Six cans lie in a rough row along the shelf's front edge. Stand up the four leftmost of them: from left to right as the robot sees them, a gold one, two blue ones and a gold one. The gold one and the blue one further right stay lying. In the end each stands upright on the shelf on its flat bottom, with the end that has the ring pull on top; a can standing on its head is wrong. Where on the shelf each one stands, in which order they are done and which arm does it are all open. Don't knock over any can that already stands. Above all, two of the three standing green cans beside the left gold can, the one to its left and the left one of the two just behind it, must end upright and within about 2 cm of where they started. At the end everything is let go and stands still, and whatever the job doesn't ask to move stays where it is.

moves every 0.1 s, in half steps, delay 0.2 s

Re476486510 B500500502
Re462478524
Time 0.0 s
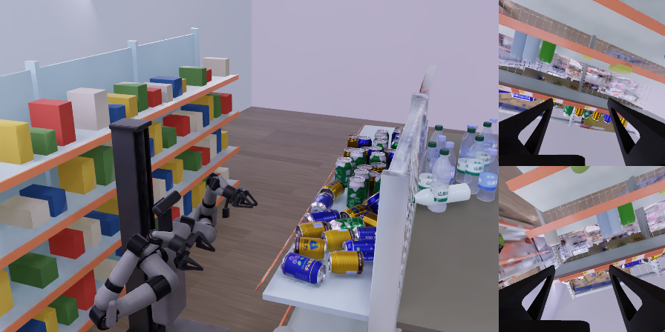C521 R466733643589536473539470587089e373780632 L506734760588536468521531593089e445785823

R506506500e467476526
R508508499e469478532 Le467496484
R502494499e466472537 L500496500e461490480
R499486496e469470538 L501492502e466488476
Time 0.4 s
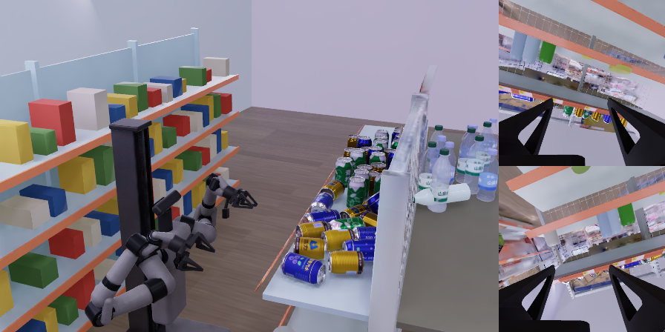C521 R466734644589536473538470587089e369778634 L506735760588536468521531593089e444785822

R500492500e471474538 L500496500
Re475482532
R501508502e475490532 L499508498e461498486
R501510502 L499508498
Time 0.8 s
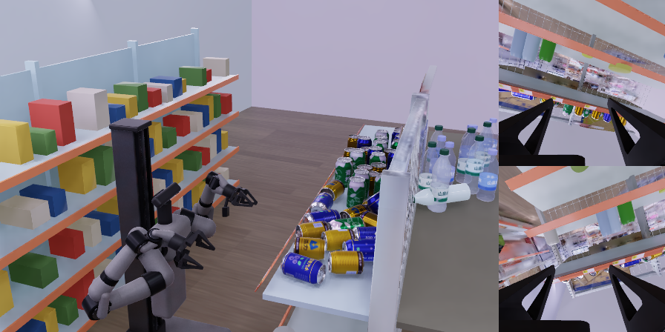C521 R466731643590535473539469587089e366774638 L506733760588536468521531593089e440783820

R500506500e488498519 L500508500
R500508500e487500517 L500508500
R500508500e489498517 L500506500
R501504502e492496513 L499504498
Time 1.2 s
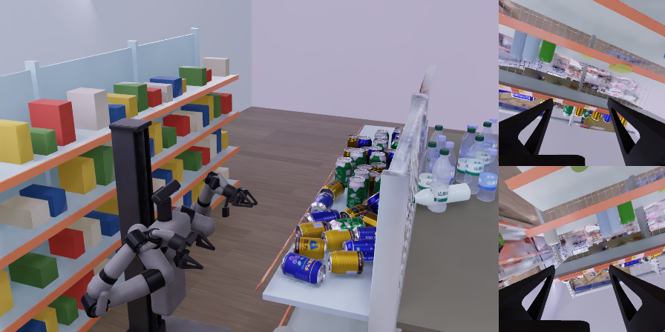C521 R465732643589536473539469587089e364774640 L506733760588536468521531593089e437782820

Re491494511
Re493494511
Re493494511
R500484500e500484500 L500484500e500484500
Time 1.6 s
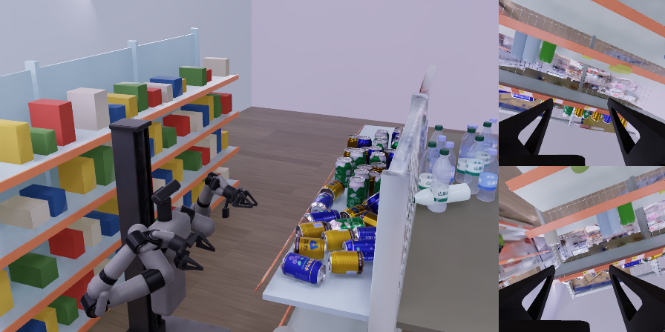C521 R466732643589536473539469587089e364774640 L506734760587537468521531593089e437782820

R500470500e500470500 L500470500e500470500
R500460500e497458503 L500460500e499462496
R501456502e496452506 L500454500e496458495
R501454502e497452503 L500454500e499454496
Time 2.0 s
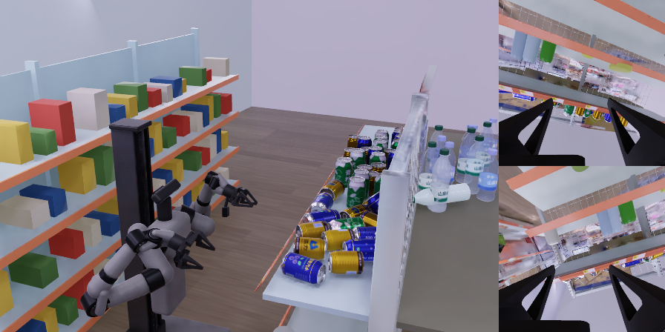C521 R466729643589536473539470587089e364771640 L506731760588536469521530593089e437779820

R500456500e496454506 L501456502e498458494
R501454502e496450506 L501454502e495458493
R501456502e493450509 L500456500e495458491
R501454502e491448511 L500456500e494458489
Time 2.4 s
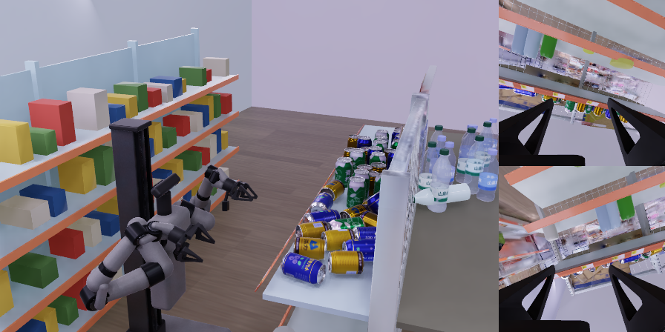C521 R465723643589536472539470587089e365765640 L506725760588536469521529593089e437773821

R501452502e493448509 L500452500e497456491
R499452498e496450506 L500452500e499454496
R500456500e494452508 L500454500e497458492
R501454502e493450509 L500454500e497456491
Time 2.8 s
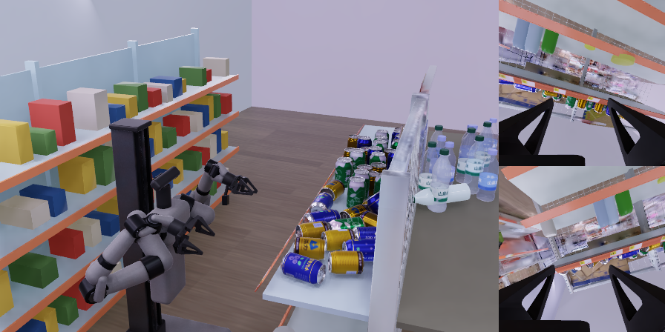C521 R466716643589536472539470587089e365757640 L506717760588537469521530593089e437765820

R501454502e494450508 L499452498e498454494
R500456500e493452509 L500454500e497458492
R499454503e493448511 L501454502e495458491
R499452503e494450508 L500454500e497456492
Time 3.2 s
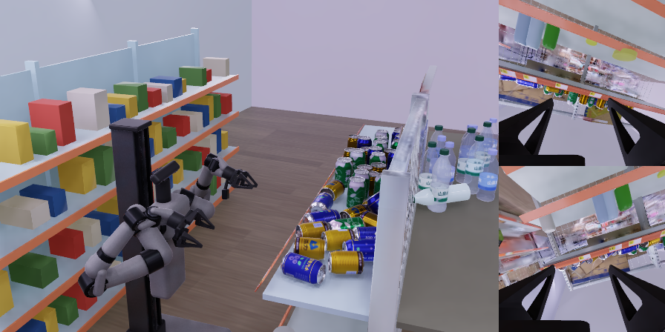C521 R466708643589536473539470587089e365751639 L506710760588536469521530593089e437758821

R499452498e498450505 L500450500e499454496
R500456500e496452506 L500454500e498456494
R501454502e494450508 L501454502e497456492
R501454502e496450506 L500452500e498454494
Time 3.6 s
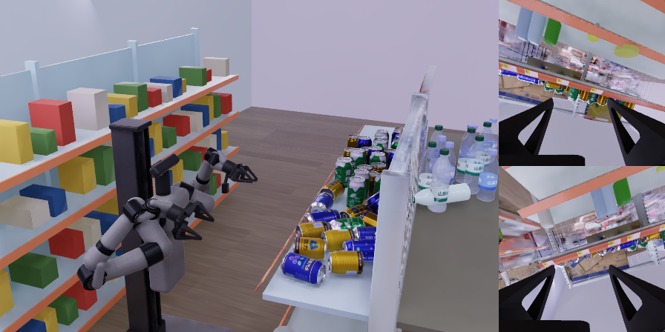C521 R465702643589536472539470587089e365745640 L506704760588537469521530593089e437752820

R500456500e494452508 L500454500e497458492
R501454502e493450509 L500454500e497456491
R501454502e494450508 L500454500e498456494
R500456500e493452509 L500454500e497458492
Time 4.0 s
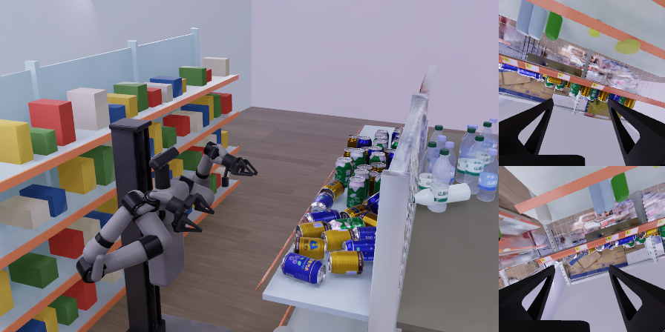C521 R466694643589536472539470587089e365736640 L506696760588537469521530593089e436744820

R501454502e493448511 L501452502e495456491
R501452502e494450508 L500454500e497454492
R499454498e496452506 L500452500e499454496
R500456500e494452506 L500454500e498458494
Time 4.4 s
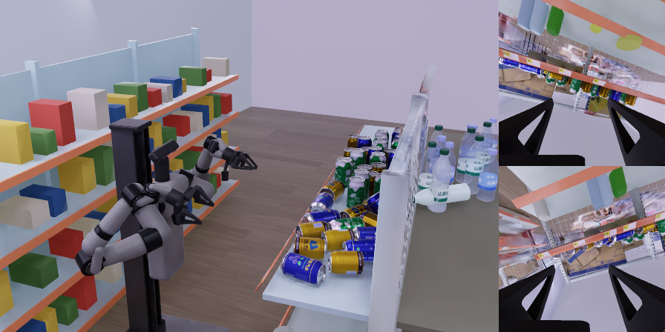C521 R466688643589536473539470587089e365730640 L506690760588537469521530593089e436738820

R501454502e494450508 L500452500e497456492
R501454502e496450506 L500452500e498454494
R500456500e494452508 L500456500e497458492
R500454500e493450509 L501454502e497458491
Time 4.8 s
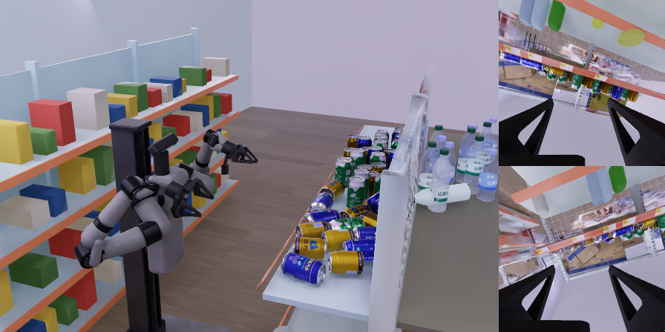C521 R466681643589536472539470587089e365722640 L506682760588537469521529593089e437730820

R501452502e496450508 L500454500e498454494
R500456500e494452508 L501456502e497458492
R499454503e493448511 L501452502e495456491
R499452503e494450508 L499452498e497454492
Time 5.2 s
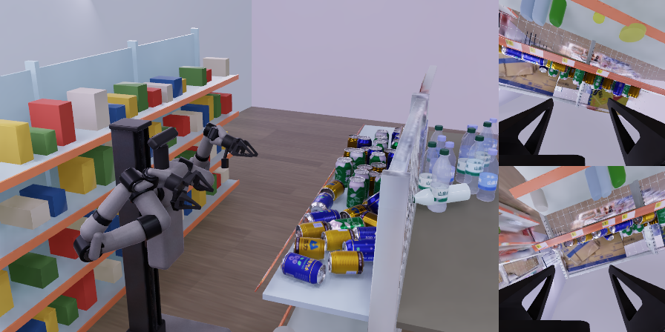C521 R466673643589536473539470587089e365716640 L506675760588536469521530593089e437723821

R499452498e498450505 L499452498e499454496
R500456500e496452506 L500456500e498458494
R501454502e494450508 L501454502e497456492
R501454502e496450506 L500452500e498454494
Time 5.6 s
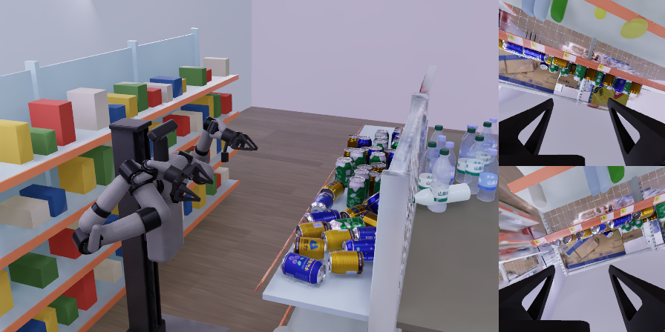C521 R466666643589536473539469587089e365709640 L506668760588537469521530593089e437716820

R500456500e494452508 L500454500e498458494
R501454502e494448508 L501454502e497456491
R501452502e496450506 L500454500e498456494
R500454500e497452503 L500450500e499454498
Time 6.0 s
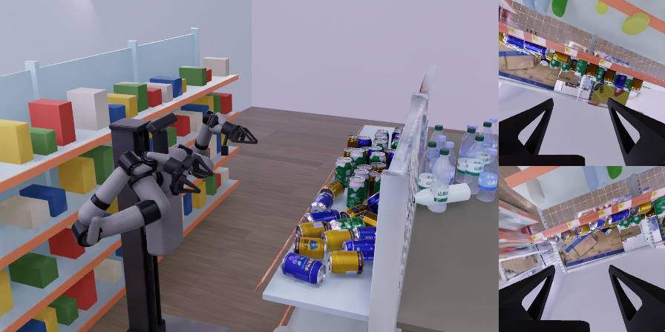C521 R466659644589536473538469587089e365702640 L506662760588537469521531593089e437709820

R500456500e496454506 L500454500e499456496
R501454502e496450506 L500454500e498456494
R501456502e493450509 L501456502e497460491
R501454502e491448511 L501454502e494458489
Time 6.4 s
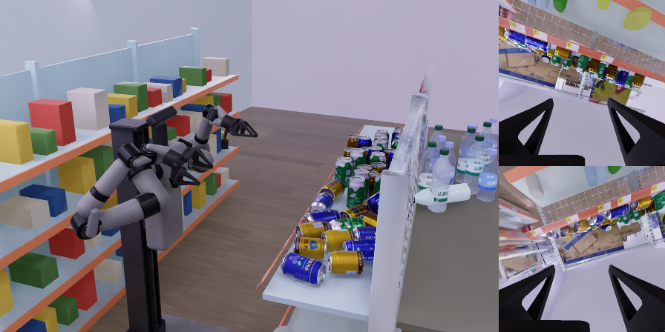C521 R465652643589536472539470587089e365694640 L506654760588536469521529593089e437702821

R500452500e493448509 L500452500e497454492
R499452498e496450506 L499452498e498454494
R500456500e494452508 L500456500e497458492
R501454502e493450509 L501454502e497458491
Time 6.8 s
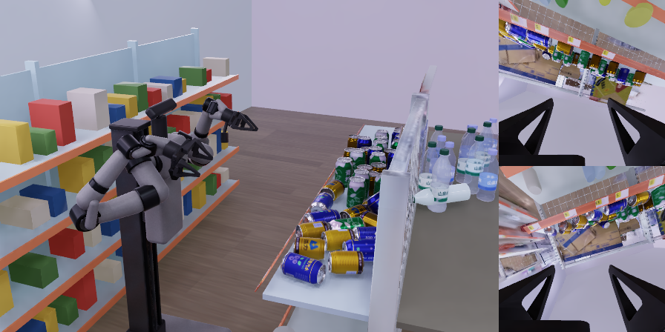C521 R465645643589536472539470587089e365687640 L506647760588537469521530593089e437695820

R501452502e496450508 L500452500e498454494
R500456500e493452509 L501454502e497458492
R499454503e493448511 L501452502e495456491
R501452502e494450508 L500454500e497454492
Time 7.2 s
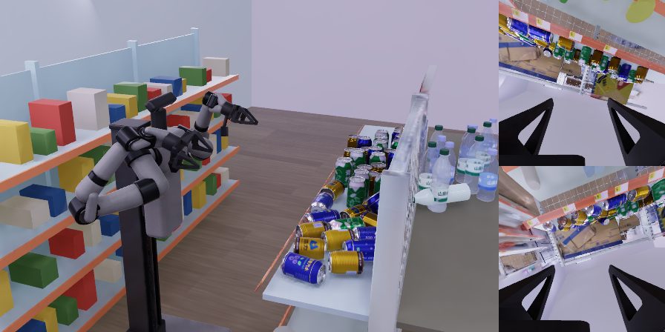C521 R466638643589536473539470587089e365681639 L506640760588536469521530593089e437688821

R499464498e498462505 L499464498e499466496
R500482500e496478506 L500480500e498484494
R501494502e493486511 L501492502e495496491
R501494502e493488511 L501494502e494498489
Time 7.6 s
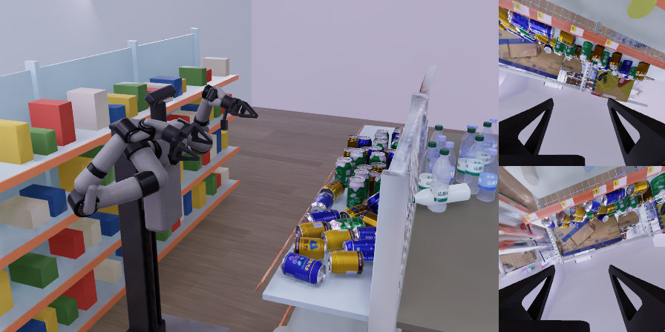C521 R465633643589536472539470587089e365676639 L506635760588536469521529593089e437683821

R501496502e493488511 L501494502e494498489
R501496502e491488511 L501494502e494498489
R501496502e491490511 L501494502e494498489
R501496502e491490511 L500496500e494500489
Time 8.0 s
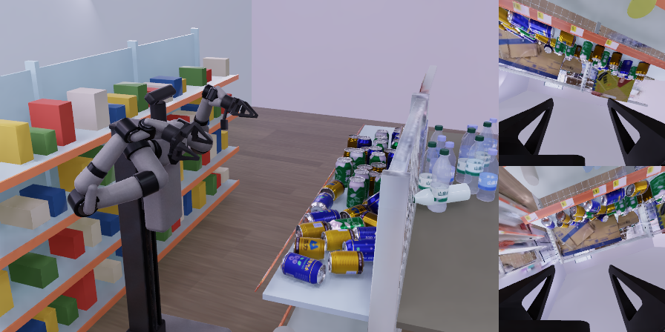C521 R466633643589536472539470587089e365675639 L506635760588536469521530593089e437683821

R500496500e492490513 Le494500489
Re490490514 Le494500489
Re490490514 Le494500489
Re490490514 Le494500489
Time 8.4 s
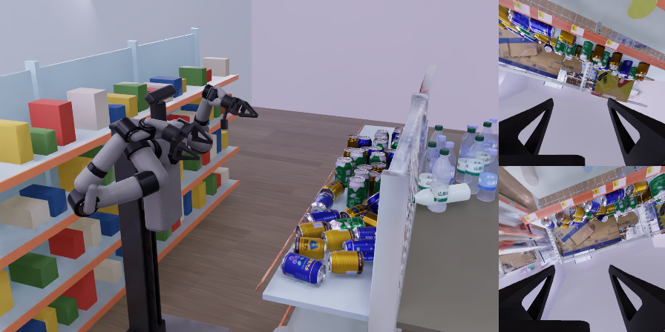C521 R466633643589536473539470587089e365675638 L506635760588536468521530593089e437682820

Re490490514 Le494500489
B502495497
B504491495
B505486493
B507483493
B507482493
B508482493
B508482493
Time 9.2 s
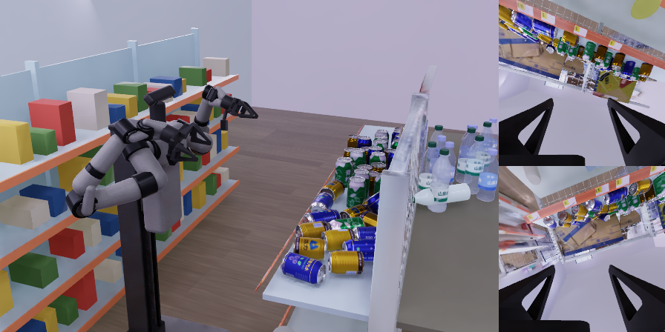C521 R464633639589536471540470587089e364675636 L506635755587536467522530593089e438682817

B508482493
B508482492
B508483492
B508483492
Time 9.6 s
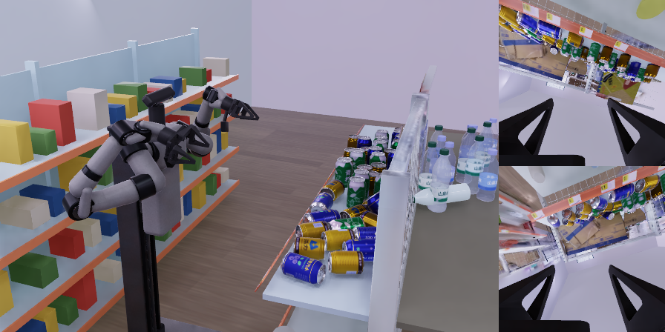C521 R463633633588536470541470586089e363675631 L507635748587536466523530592089e439682811

B508483493
B508482493
B508482493
B507482492
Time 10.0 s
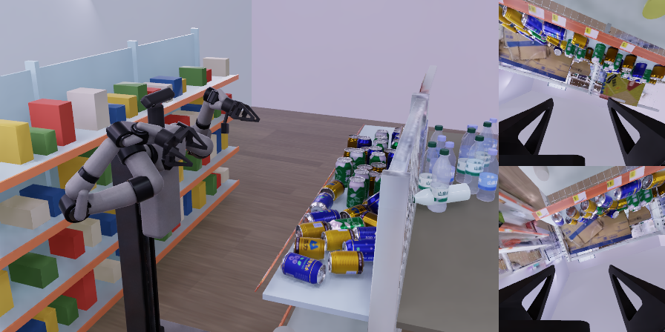C521 R462633628588536469543470585089e361675628 L507635742586536465525530592089e441682806

B507482492
B507483492
B508483492
B508483493
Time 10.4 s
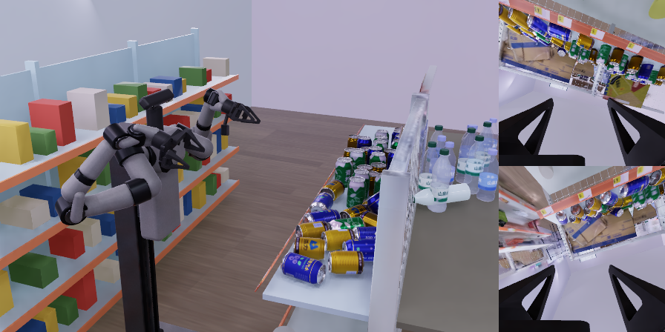C521 R460633621587536467544470585089e360675623 L508635735586536463527530591089e442682800

B508482493
B508482493
B508482492
B508482492
